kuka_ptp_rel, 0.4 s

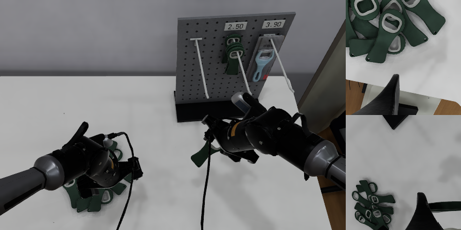R joints 35 89 -64 -1 42 70, 315 -91 236, 35 25 -90, -50 -76 -41, 45. L joints -30 92 -48 2 42 -52, 252 161 136, 9 -8 -99, 33 -94 10, 99. Camera 7 23 844, 53 -1 -84, -1 -100 1

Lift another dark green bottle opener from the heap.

R: PTP_REL {A1 -1.10, A2 -8.20, A3 -2.33, A4 -17.09, A5 3.77, A6 -23.44}
R: GRIP(32.0)
L: PTP_REL {A1 1.73, A2 0.85, A3 3.59, A4 8.17, A5 -1.55, A6 13.81}
L: GRIP(99.7)
